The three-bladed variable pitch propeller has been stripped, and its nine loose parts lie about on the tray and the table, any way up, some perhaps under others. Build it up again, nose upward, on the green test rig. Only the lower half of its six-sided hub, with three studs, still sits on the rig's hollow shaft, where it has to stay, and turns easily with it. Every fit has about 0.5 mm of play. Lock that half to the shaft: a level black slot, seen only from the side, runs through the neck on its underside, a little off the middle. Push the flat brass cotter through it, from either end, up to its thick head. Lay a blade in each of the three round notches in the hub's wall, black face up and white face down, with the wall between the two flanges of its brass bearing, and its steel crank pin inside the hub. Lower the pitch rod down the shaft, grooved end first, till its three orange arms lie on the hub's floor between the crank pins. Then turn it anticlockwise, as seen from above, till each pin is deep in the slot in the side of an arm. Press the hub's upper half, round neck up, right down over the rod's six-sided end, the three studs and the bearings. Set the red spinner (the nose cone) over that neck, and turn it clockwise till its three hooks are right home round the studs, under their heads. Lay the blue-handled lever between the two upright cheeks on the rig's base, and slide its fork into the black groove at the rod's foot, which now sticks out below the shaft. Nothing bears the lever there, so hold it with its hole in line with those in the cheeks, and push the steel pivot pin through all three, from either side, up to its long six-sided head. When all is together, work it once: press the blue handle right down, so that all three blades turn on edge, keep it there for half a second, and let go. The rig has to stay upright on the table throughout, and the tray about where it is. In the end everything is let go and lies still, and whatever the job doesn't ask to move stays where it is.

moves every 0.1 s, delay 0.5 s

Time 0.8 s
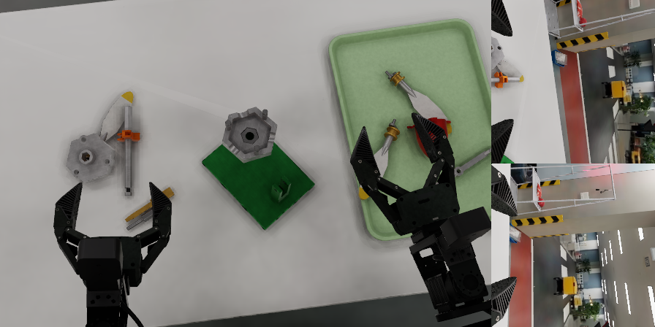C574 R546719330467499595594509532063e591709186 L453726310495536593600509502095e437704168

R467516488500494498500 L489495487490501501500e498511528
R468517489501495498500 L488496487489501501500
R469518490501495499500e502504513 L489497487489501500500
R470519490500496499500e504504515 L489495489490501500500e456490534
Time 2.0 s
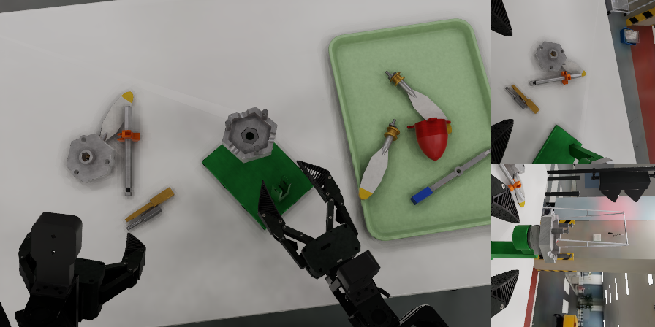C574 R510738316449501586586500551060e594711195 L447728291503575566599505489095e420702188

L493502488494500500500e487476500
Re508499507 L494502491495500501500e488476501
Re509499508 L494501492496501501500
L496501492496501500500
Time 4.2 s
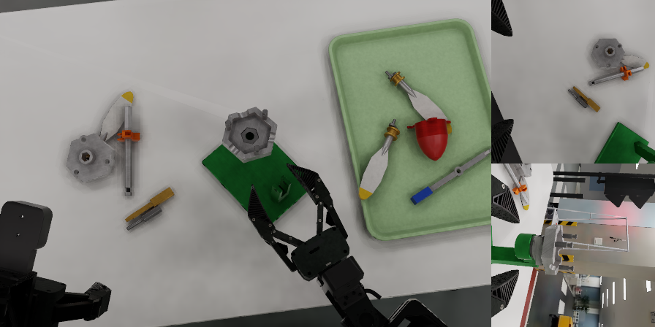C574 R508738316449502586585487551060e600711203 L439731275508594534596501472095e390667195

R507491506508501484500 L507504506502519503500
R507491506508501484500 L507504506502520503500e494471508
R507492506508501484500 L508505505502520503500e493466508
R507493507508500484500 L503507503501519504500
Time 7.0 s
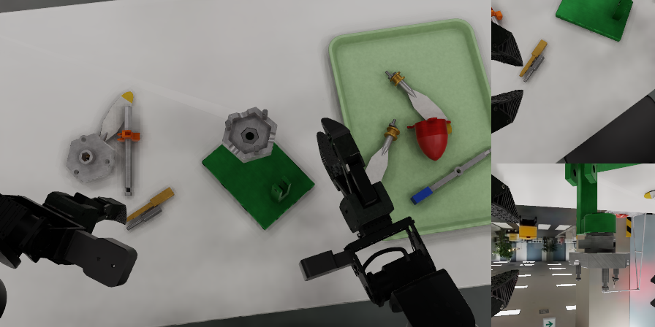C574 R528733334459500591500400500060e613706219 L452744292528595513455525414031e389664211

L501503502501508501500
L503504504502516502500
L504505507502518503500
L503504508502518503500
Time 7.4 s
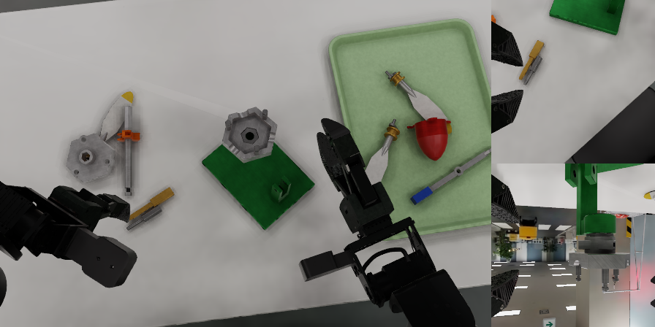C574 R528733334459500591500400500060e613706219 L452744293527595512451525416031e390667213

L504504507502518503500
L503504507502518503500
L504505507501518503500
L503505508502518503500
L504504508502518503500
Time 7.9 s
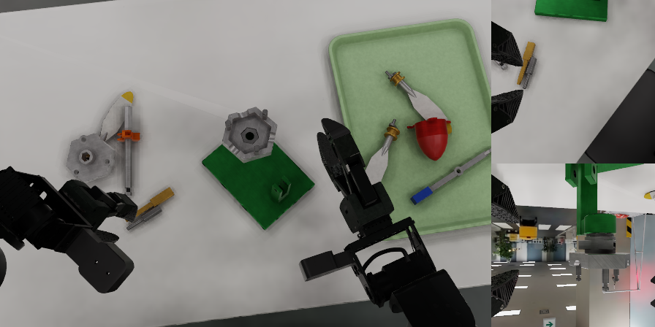C574 R528733334459500591500400500060e613706219 L454746294526596508430525433031e393671218

L503504507502518503500
L504504508502519503500
L503505507502519503500
L504504508502518503500
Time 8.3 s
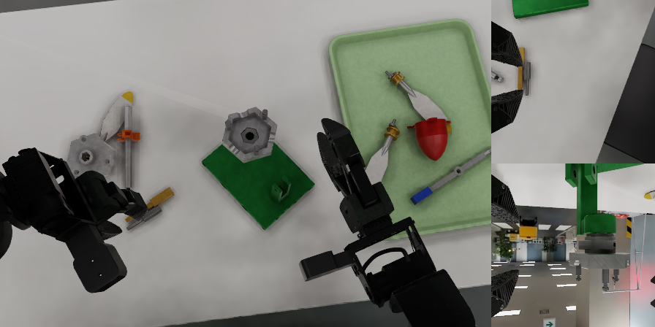C574 R528733334459500591500400500060e613706219 L455747296524597504415523452031e397675224

L504504508501518503500
L505504508501518503500
L504505508502518503500
L504505507502519503500
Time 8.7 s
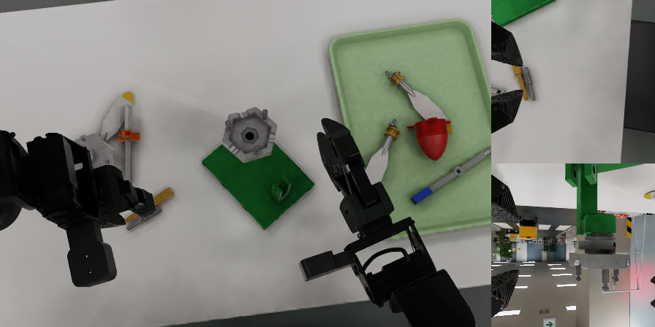C574 R528733334459500591500400500060e613706219 L457749299519598500403519482031e402678235

L505505507502519503500
L505504508502518503500
L505504508502518503500
L506505508502518503500
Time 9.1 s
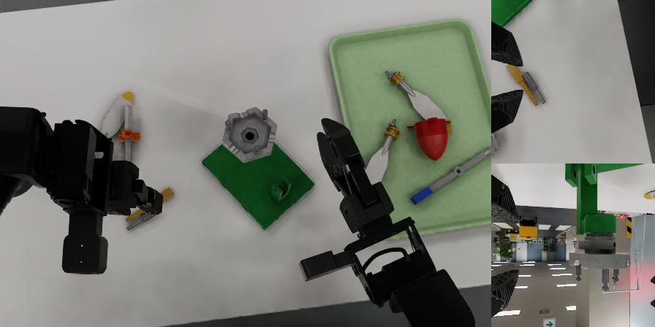C574 R528733334459500591500400500060e613706219 L459751302514599498402515509031e409679245

L507504509501518502500e504468523
L504502510502520504500e503465522
L504503510503521504500
L505504509503519504500
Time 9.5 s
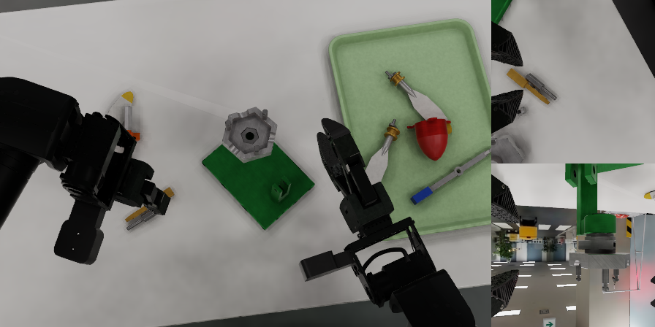C574 R528733334459500591500400500060e613706219 L460754305508600497408509537031e415676253

L505504507502516503500
L505503504501513502500
L505502504501510502500e503480509
L505503504501509502500e504477510
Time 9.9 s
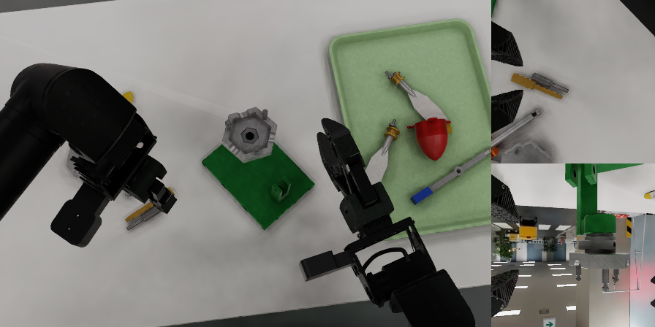C574 R528733334459500591500400500060e613706219 L463756309504600498421505561031e419668261

L502503505501510502500
L502504504501510502500
L502502502501507501500
L502501500e503489504
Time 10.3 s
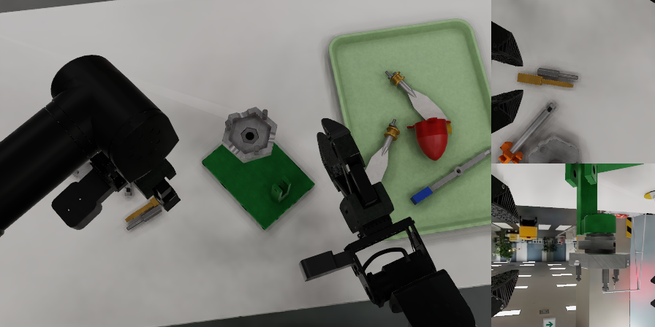C574 R528733334459500591500400500060e613706219 L465758311501600499433502574031e422663265

Le502491503
L498500501
hold
hold
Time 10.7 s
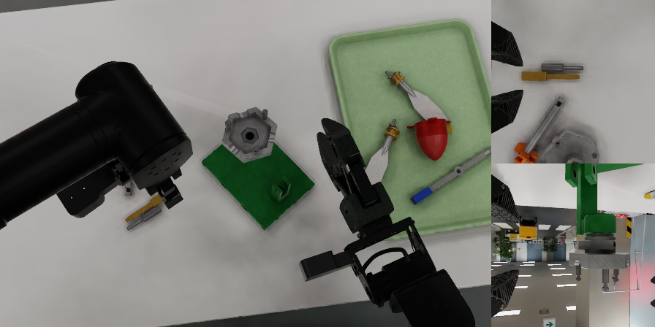C574 R528733334459500591500400500060e613706219 L466759313499600500442499581031e423658267

hold
hold
L502507499
L502513498499499500500
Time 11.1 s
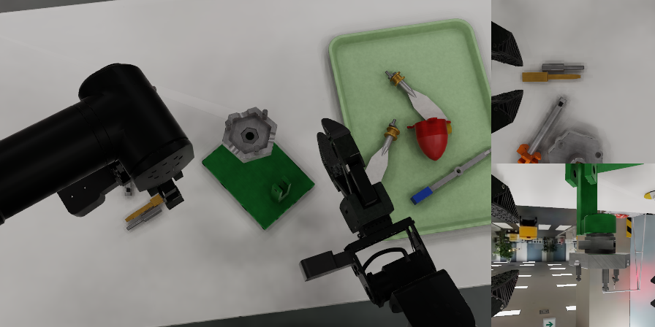C574 R528733334459500591500400500060e613706219 L466759313499600501444499583031e423656268

L500515497
L499512499e505497503
L499510499e504494504
L497507501
L498504501
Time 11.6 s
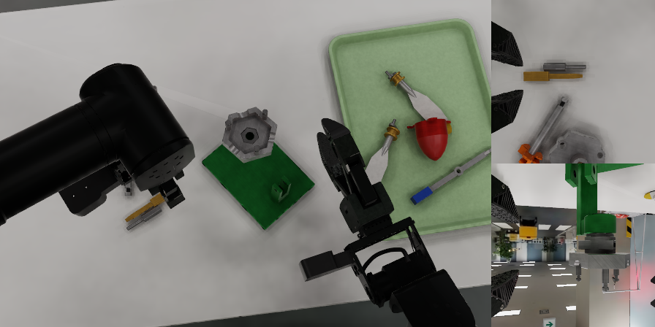C574 R528733334459500591500400500060e613706219 L467761313499600500443500582031e424656268

L499505500
L499507500
L499509499
L499506499e503497502
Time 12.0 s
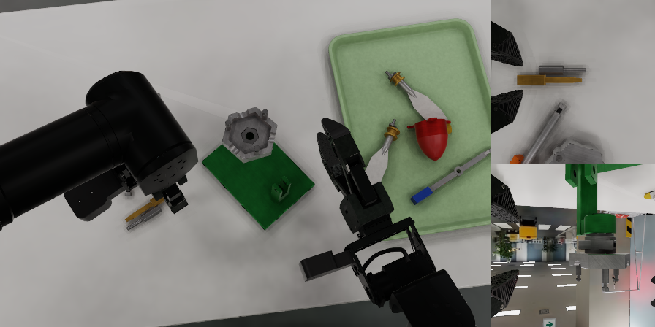C574 R528733334459500591500400500060e613706219 L467765312499600500443500582031e425656269

L499503499500500500475e502495502
L498500502500500501475
L499499501500500501482
L499500500500500500492
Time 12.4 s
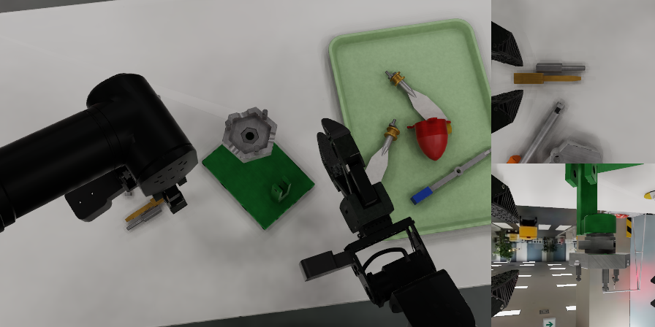C574 R528733334459500591500400500060e613706219 L467767312499600500443500582031e426657269

L499500500500500500492
L499500500500500500492
hold
hold
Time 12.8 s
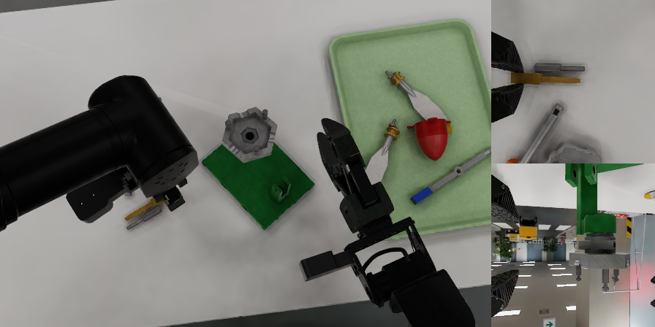C574 R528733334459500591500400500060e613706219 L467768312499600499443500582015e426656270

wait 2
L500488500
L500476501
L501465502
L502460501
L502452500
L503444499e494460499
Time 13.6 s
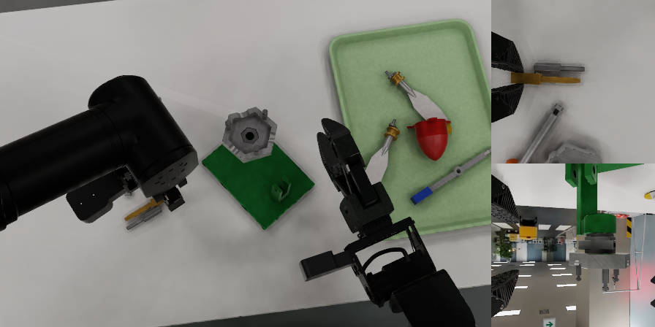C574 R528733334459500591500400500060e613706219 L466767311499600499443500582015e426654270

L503447499501495500490e497460498
L499453500502490501490
L498464498501484500490
L499470501501481500490
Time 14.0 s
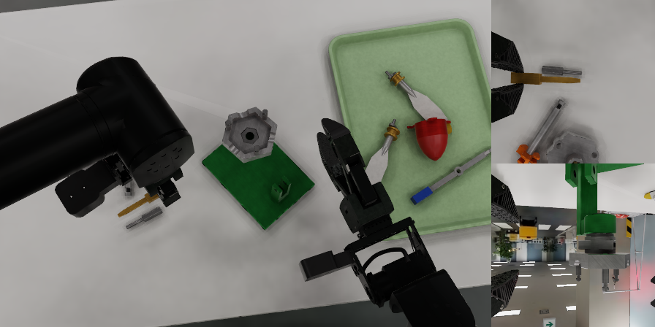C574 R528733334459500591500400500060e613706219 L466751311498600498443500582015e423646269

L499475501500480500490e500470495
L498477500501480500490e499469493
L496478501501480502490
L497480498500480501490
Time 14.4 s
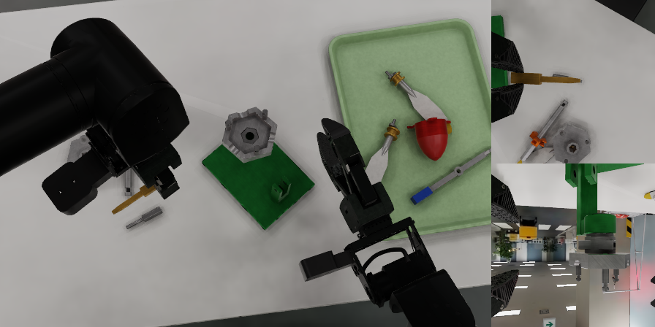C574 R528733334459500591500400500060e613706219 L467734309499600499435500576015e422635268

L498480499501480501490
L498480498501481501490
L498481497500481501490
L499482497500480500490
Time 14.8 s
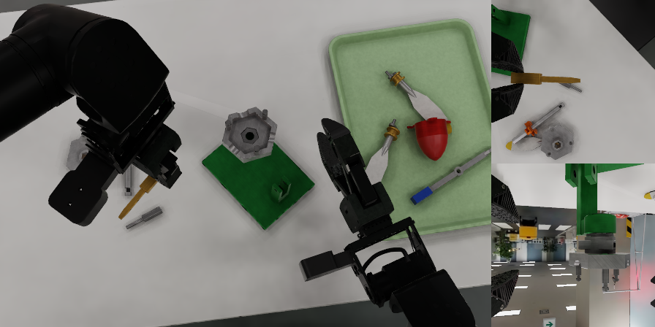C574 R528733334459500591500400500060e613706219 L468722308499600499414500551015e421624265

L499483497501480500490
L499483496501481500490
L500482496500481500490
L500482496500481501490
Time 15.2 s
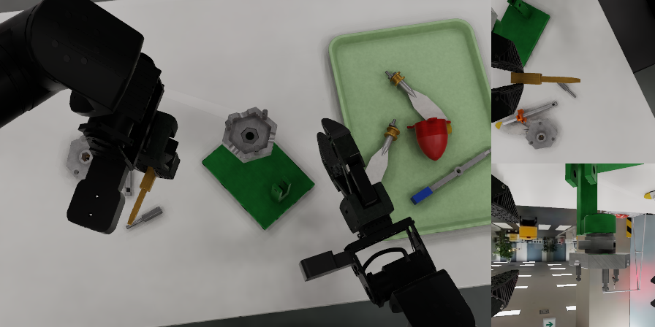C574 R528733334459500591500400500060e613706219 L468714308498600499403498524015e419616261

L500483496501481501490e491494488
L501483496501481500490e490496488
L503483496500481499490
L503482496500481500490
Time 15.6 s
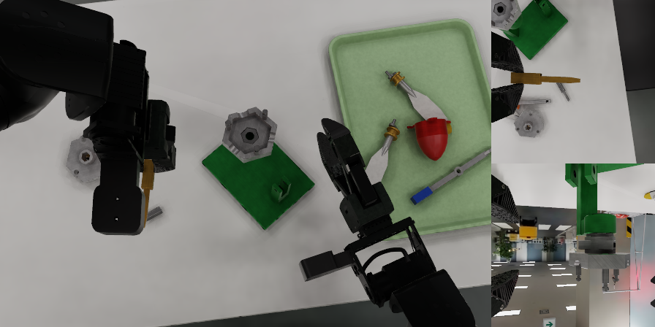C574 R528733334459500591500400500060e613706219 L468707307498600500400498494015e415611255

L502483495501481500490
L501484494501481500490
L501491496500489500490
L500497499
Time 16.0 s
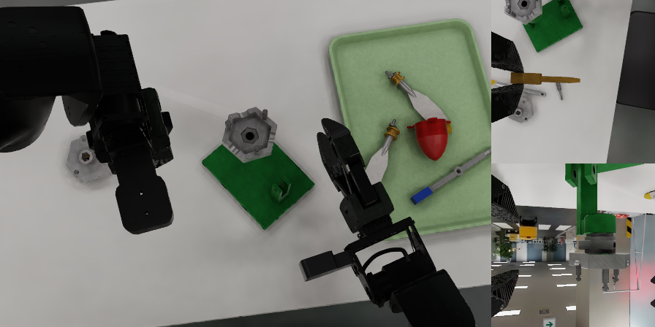C574 R528733334459500591500400500060e613706219 L468700305497600499406497466015e413607250

hold
hold
L501495496500492500490
L502489493500483500490
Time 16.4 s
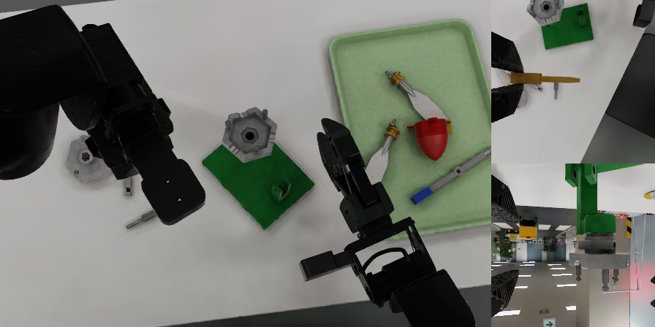C574 R528733334459500591500400500060e613706219 L468694304498600500417498445015e412603246

L504489491500481501490
L505493490501481501490
L505503490501482500490
L504510491501482500490
L504514493500481501490
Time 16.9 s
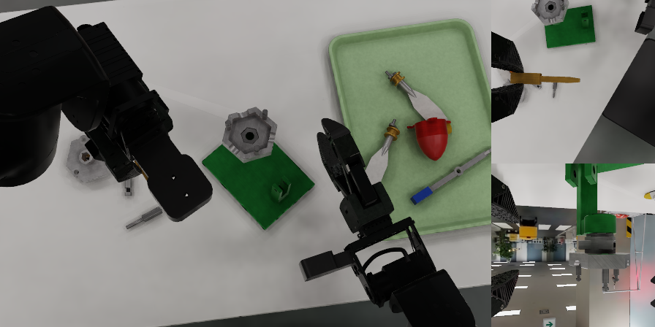C574 R528733334459500591500400500060e613706219 L468693302498600499425498434015e412601245

L504514494500482501490
L504516495500482500490e506507513
L503516495500481500490e505510515
L504517495500481500490
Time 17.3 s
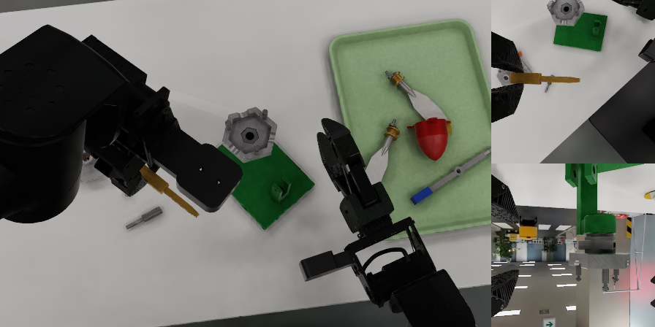C574 R528733334459500591500400500060e613706219 L470693299498600499444498417015e414598244

L505516497500482501490
L505517497500482500490
L505516499501481500490
L504517498500480500490
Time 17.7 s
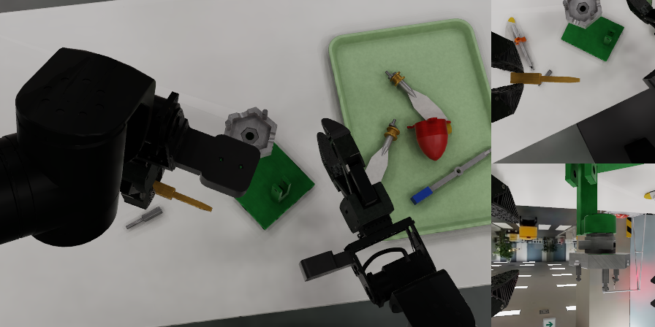C574 R528733334459500591500400500060e613706219 L471700297497600499474498404015e418599248

L505517499500481500490
L504518499500481500490
L505518499500481500490
L505519500500480500490
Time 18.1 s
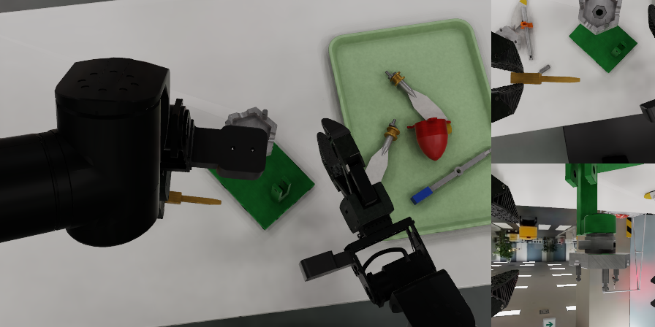C574 R528733334459500591500400500060e613706219 L472707296497600499502499400015e421604255

L504519501500480500490
L503521501500480500490
L503522501500480500490
L503524501500481500490
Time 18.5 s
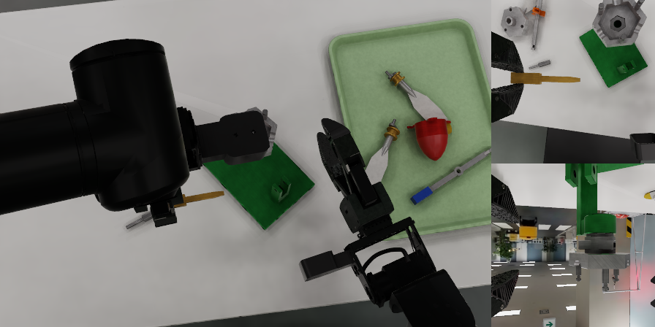C574 R528733334459500591500400500060e613706219 L473713295496600499527500404015e423609261

L503525502500481501490
L502515501500489501490
L503512503500492500490
L506512505500490500490
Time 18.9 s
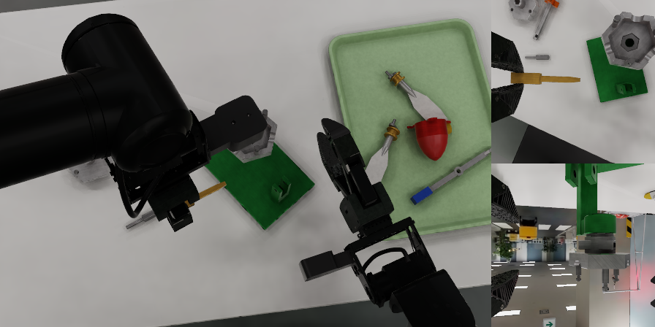C574 R528733334459500591500400500060e613706219 L475722295497600498556500417015e427613265

L504512503500491500490
L505508505500496500490
L505504506
L506503506500499500490
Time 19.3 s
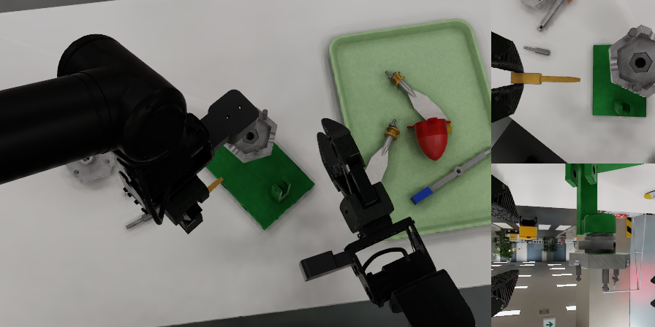C574 R528733334459500591500400500060e613706219 L477729296498600499571501429015e429615267

L506502505
L506502505
L506502506500499500490
L506502505
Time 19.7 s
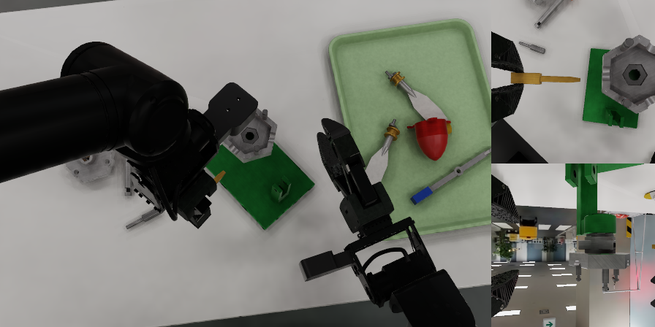C574 R528733334459500591500400500060e613706219 L479733298497600498576501435015e431617269

L504501502
L502500501e498505501
Le497504501
hold
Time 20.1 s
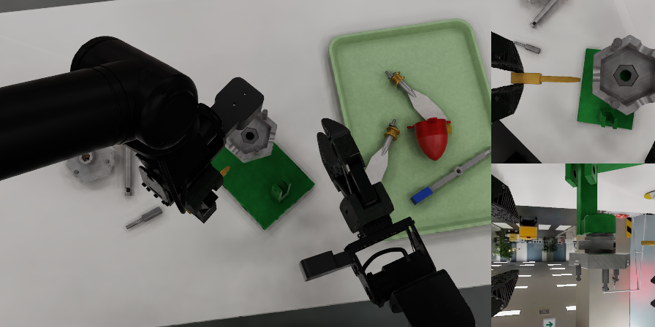C574 R528733334459500591500400500060e613706219 L480734300497600498577501436015e433618270

hold
hold
L504500502500499498490
L507500503499500497490
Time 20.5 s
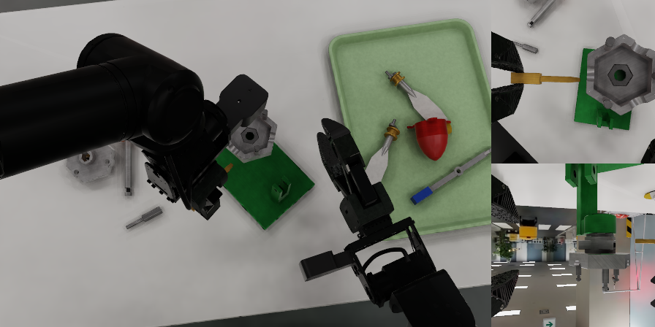C574 R528733334459500591500400500060e613706219 L481734301497600498577501436015e434618271

L506499504500500497490
L505499504500500497490
L507500503500500497490
L506500504500500497490
L504499503
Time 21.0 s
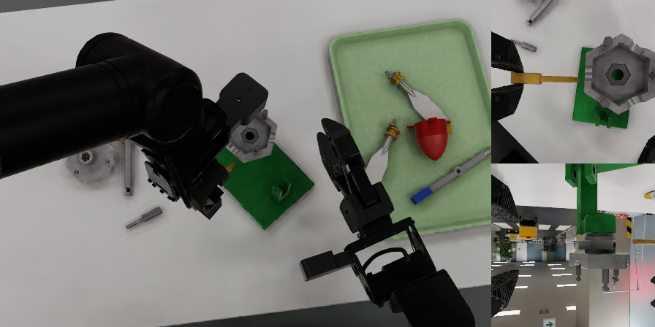C574 R528733334459500591500400500060e613706219 L483734301499600497577499436015e434619271

hold
hold
hold
L502501502
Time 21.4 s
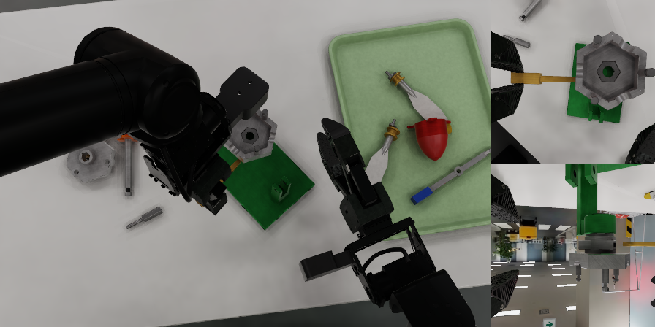C574 R528733334459500591500400500060e613706219 L485734302503600497577496436015e433620271

L503501503
L505501504
L505500505
L503500503
L503500503
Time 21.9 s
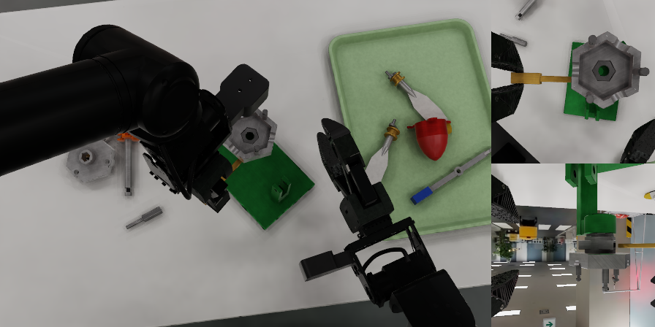C574 R528733334459500591500400500060e613706219 L485734303504600498577495437015e434620271

L505500504
L504500503
Le499505501
Le498505501
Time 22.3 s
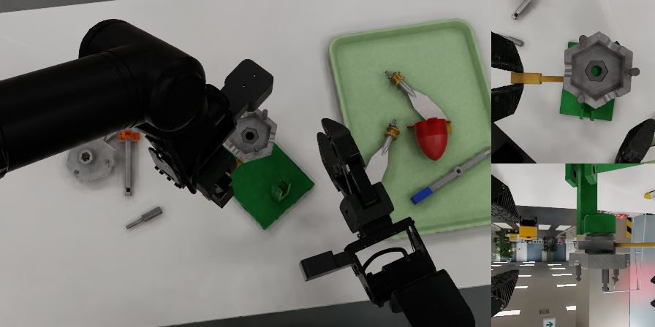C574 R528733334459500591500400500060e613706219 L487734305504600498577495437015e436621272

hold
hold
hold
hold
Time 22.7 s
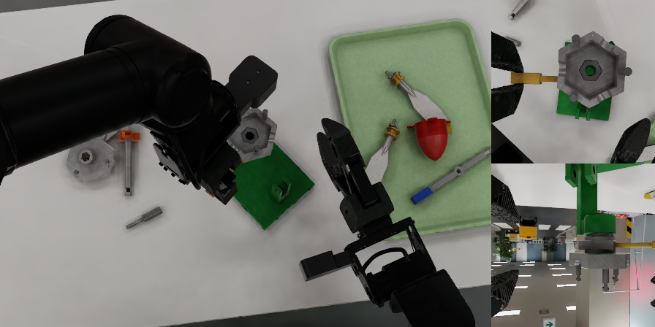C574 R528733334459500591500400500060e613706219 L488734306504600498577496436015e437621272

L503500504
L507500508
L510500510
L509500509
L508500509
L508500508e507511504
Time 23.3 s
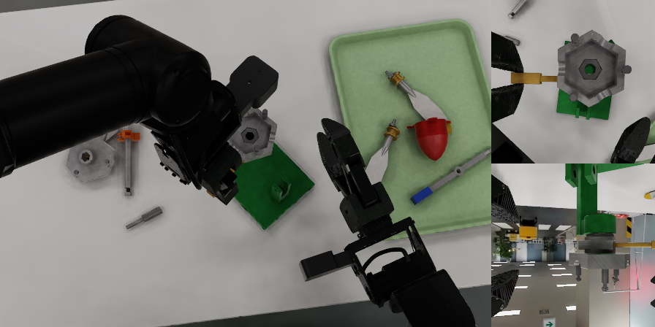C574 R528733334459500591500400500060e613706219 L488734306504600497577495437015e437622273

L506500506e503512504
L506500506
L505500505
L504500505
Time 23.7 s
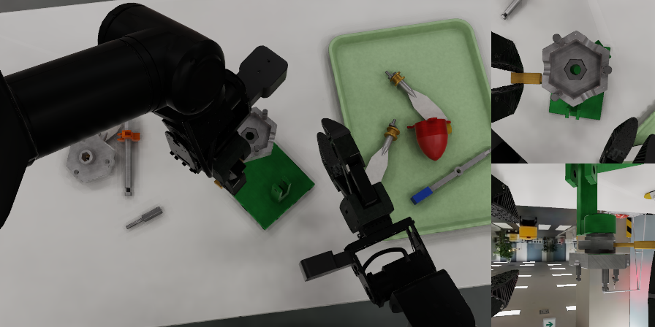C574 R528733334459500591500400500060e613706219 L492734310504600497577495436015e441624275

L504500505
L505500506
L504500504e501510502
L502500502e498510501
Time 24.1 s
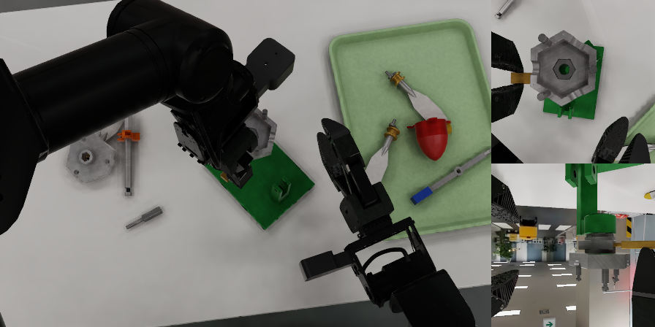C574 R528733334459500591500400500060e613706219 L494734312504600497577495436015e443626276

L503500502
L502500502
L502500502
L502500502
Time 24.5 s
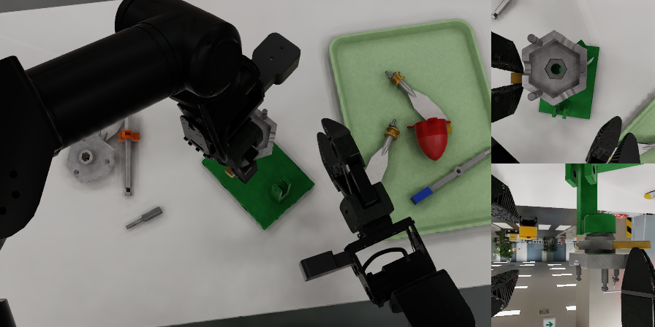C574 R528733334459500591500400500060e613706219 L495734314503600497577496436015e445627276

L501500502
L501500502
L501500502
L501500502
L501500502
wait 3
R503504498498501495500 L501499502500500500514
R507508495496501491500 L501499502500500500513
R508510492495502487500 L500488501500500500510
R510511491494502484500 L498478498
R507510491494502484500 L499476500499499497500e489493496
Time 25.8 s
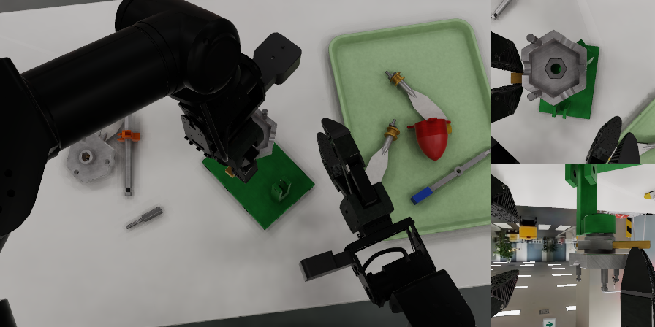C574 R528733334459500591500400500060e613706219 L495734314504600497577495436015e444629277

R509508493494502484500 L499481499498497494500e484498496
R507507493494502484486 L499485497496495489500
R508506494495502483486 L500486496495494486500
R506506494495502484490 L499488497495493485500
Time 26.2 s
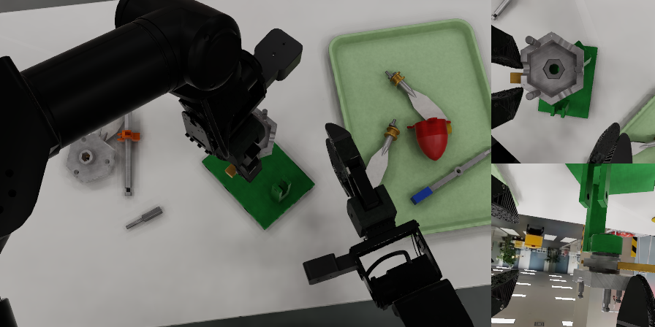C574 R532738331463514592482402508060e615704219 L495730314504600497577495436026e443628276

R507506495494502484500 L501489495494493484500
R506506495494502484500 L501490495494492484500
R506505495495502483500 L501490496494492484500
R505506495494502484500 L501491495494493484500
